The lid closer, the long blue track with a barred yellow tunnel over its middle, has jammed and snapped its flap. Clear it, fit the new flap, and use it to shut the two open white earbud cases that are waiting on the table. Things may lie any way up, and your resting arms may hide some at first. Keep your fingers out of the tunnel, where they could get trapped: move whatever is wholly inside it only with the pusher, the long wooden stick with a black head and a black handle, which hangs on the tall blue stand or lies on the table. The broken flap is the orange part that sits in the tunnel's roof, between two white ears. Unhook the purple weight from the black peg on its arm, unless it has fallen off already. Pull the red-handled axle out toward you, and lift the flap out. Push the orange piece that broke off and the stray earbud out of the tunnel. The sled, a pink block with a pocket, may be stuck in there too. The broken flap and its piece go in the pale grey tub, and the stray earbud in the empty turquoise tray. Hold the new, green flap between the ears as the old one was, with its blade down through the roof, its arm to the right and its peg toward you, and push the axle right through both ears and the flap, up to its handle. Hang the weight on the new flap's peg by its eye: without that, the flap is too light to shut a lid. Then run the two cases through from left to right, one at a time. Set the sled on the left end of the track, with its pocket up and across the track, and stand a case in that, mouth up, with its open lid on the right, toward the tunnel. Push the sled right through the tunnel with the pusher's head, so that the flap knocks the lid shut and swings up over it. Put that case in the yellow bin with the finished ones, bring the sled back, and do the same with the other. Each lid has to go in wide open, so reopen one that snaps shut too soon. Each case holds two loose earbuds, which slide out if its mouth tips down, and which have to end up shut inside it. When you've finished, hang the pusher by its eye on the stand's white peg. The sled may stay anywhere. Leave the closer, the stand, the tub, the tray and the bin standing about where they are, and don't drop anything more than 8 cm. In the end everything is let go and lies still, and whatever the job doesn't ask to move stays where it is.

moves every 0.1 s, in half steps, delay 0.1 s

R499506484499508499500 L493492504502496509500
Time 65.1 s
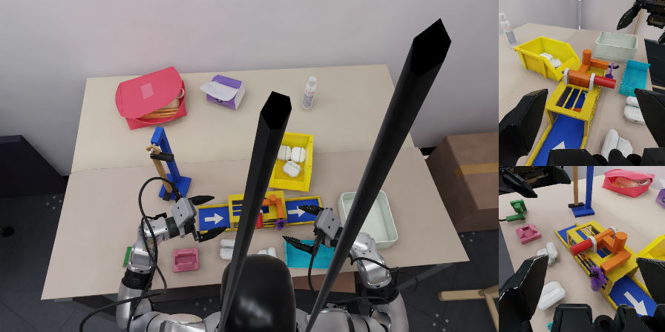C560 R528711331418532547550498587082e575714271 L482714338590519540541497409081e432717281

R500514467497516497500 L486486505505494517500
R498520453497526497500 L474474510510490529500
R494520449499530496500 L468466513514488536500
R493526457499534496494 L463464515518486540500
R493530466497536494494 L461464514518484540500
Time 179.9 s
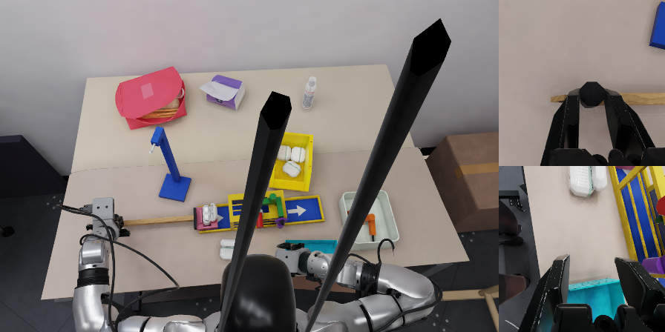C560 R517736317442573535509462592042e579687286 L408739346489572568599505511020e421697274

R485506495504460475500 L522492507
R485508498502462473505 L520492506
R485510498502464473500 L520492506
R484510501504464475505 L520494506
R484508501505464473500 L520492506
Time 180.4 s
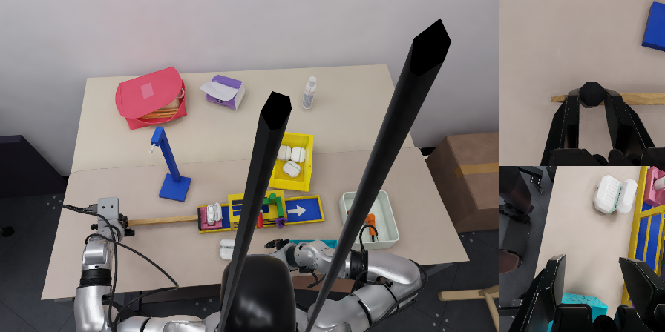C560 R511735316445581520473460587049e575689294 L411739347489572568599504511020e422698274

R481508504505464473505 L517492506504502499490
R480506505502464473500 L514492506
R478506509502464473505 L511492506
R477504510504464475500 L510492507
R474504510504462475506e447502540 L508492506
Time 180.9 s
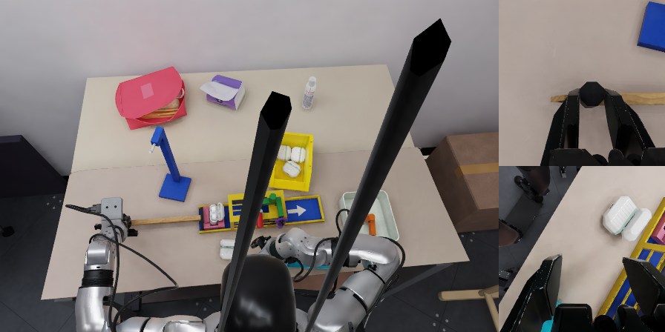C560 R504735317456590508441464572056e566690305 L413739347489572568599505511020e422698274

R473504512505464476500e445500537 L508492506
R470502517505464476506 L505492506
R468500521507464475500 L504494504
R467504520505462476507 L504496504
R469504523505464476505 L503496503
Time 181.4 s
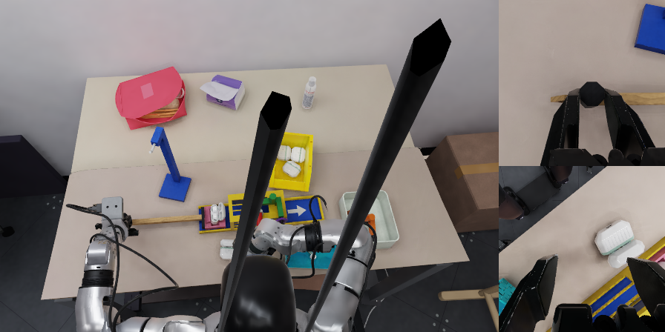C560 R494736318473596499414476545066e551689314 L414739347490572569599504510020e422698274

R468506524505464476507 L503496503
R468506524505466476505
R481504520505478485500
R486506521503482486500
R488508517505482487500
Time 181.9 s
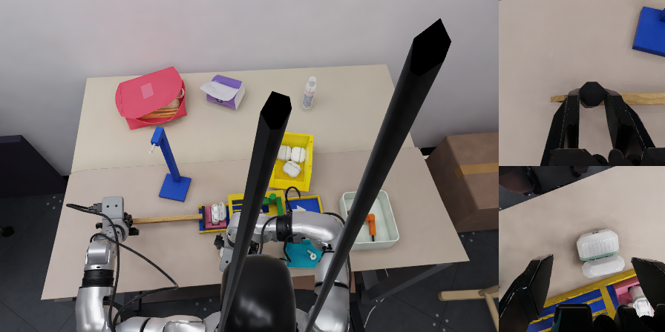C560 R488738321487599497404488524072e538688317 L414738347490571570599504510020e422698274

R481508515505480487500
R491506517505488490500
R494506514502490493500
R497508511502492493500
R495510510502490493500
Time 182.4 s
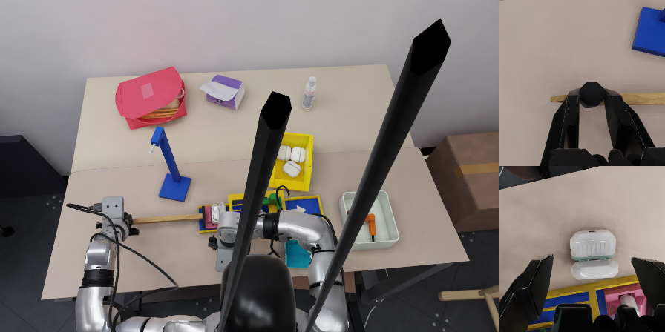C560 R485740322495600497401495511072e531689317 L414738348490571570599504510020e422698274

R495510510505492493500
R498504510504496496500e485488498
R500500508e492486500
R500496506
hold
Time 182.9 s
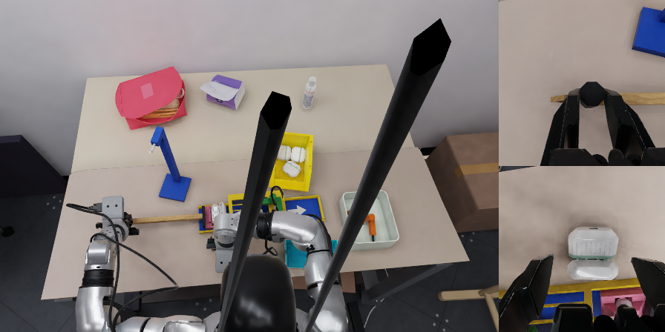C560 R485743323499600500400499504073e528688316 L414738348490571570599504510020e422698274

R497494503
R497494503
R497496503
hold
hold
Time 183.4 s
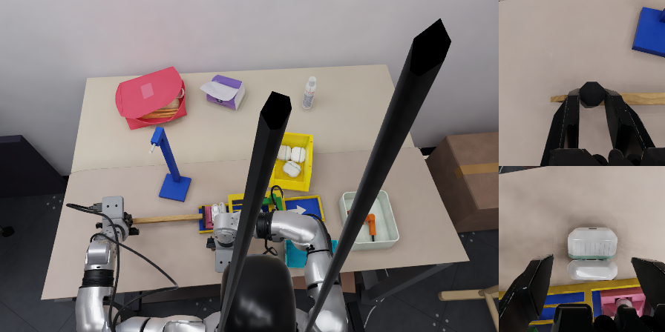C560 R484742323499600499400499505073e528688316 L414738348490571570599504510020e422698274

hold
hold
R500520500
R500538500500504500500
R501546501
R504540504
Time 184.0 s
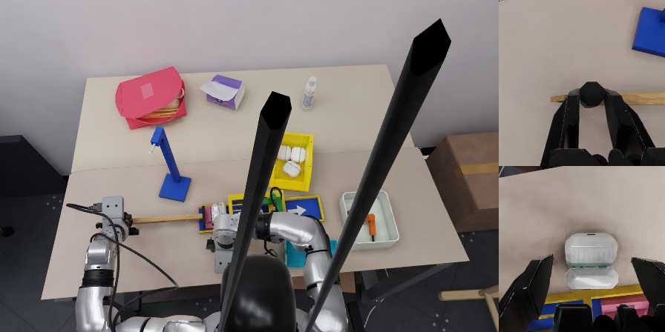C560 R484746323498600497400498507073e527690316 L414738348490571570599504510020e422698274

R503524506
R503514503
R501508501500498500490
R501506499500498500490
R501504499500498500493
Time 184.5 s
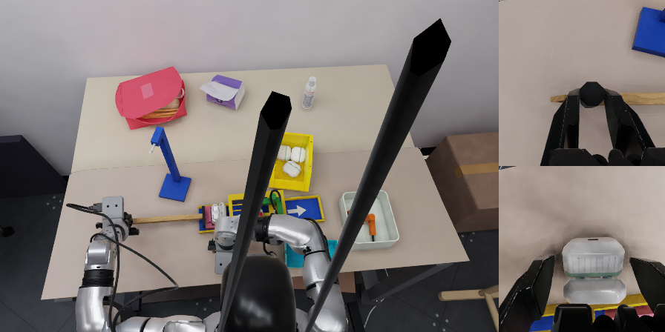C560 R484749323498600498400498509067e527692316 L414738348490571570599504510020e422698274

hold
R503504500
hold
hold
R500500500499498499479
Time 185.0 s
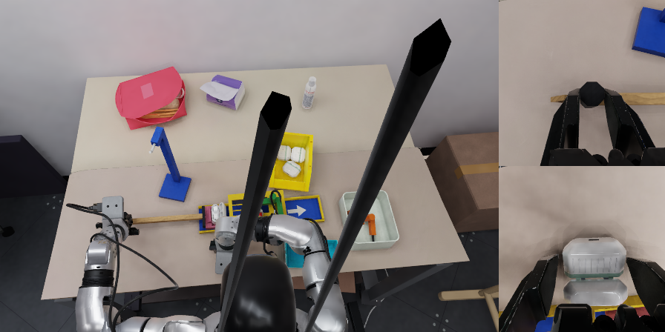C560 R484750324498600498400498508063e527693316 L414738348490571570599504510020e422698274

R500500500499498499479
R499500499500500500488
R500500500500500500490
R500500500500500500490
R500500500500500500490
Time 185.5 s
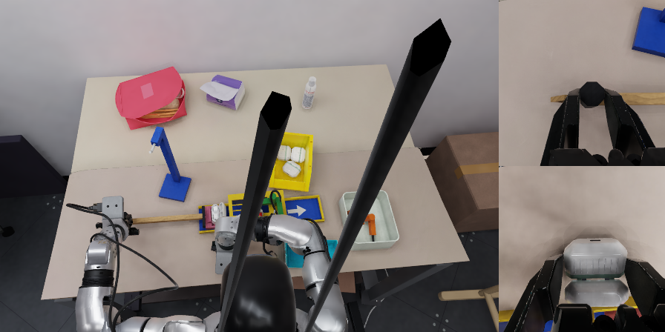C560 R484750323498600498400499507052e527692316 L414738348490571570599504510020e422698274

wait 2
R501476501
R501454501500502500490
R496456501500512500490
R489472497499522501490
R487488498499534501490
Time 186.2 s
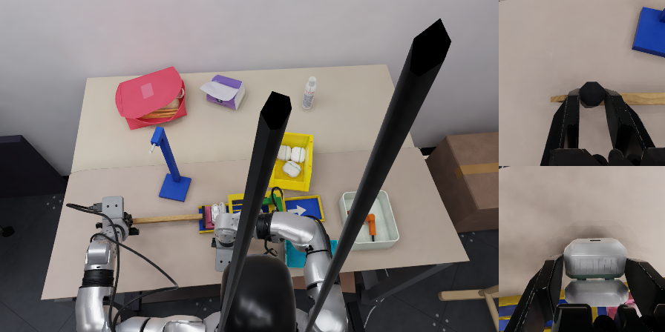C560 R485745324500600500401500511052e528690316 L414738348490571570599504510020e422698274

R485492498500540503490
R485496498500546503490
R485496498500546503490
R485498498499548501490
R485498498499548501490
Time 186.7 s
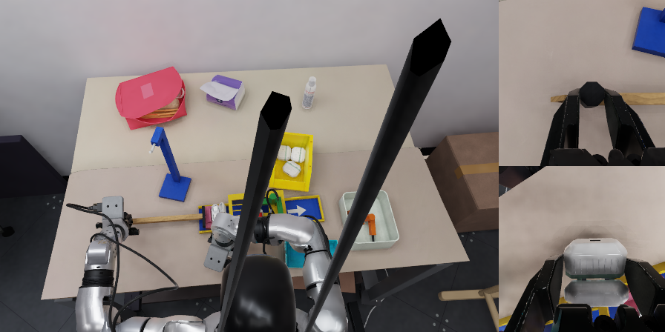C560 R483744324500600500408499540052e526690316 L414738348490571570599504510020e422698274

R485498498499548501490
R486498502500548503490
R486498499500546503490
R487498501500548503490
R487498501500548503490
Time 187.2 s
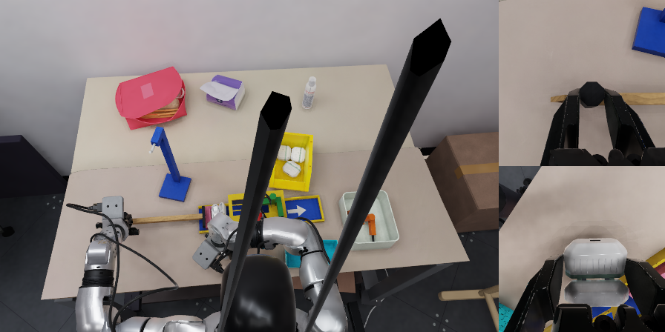C560 R480745324499600500427499568052e523691315 L414738348490571570599504510020e422698274

R487498501499548501490
R487498504499548501490
R487498504499548501490
R489500502500546503490
R491500502501542501490
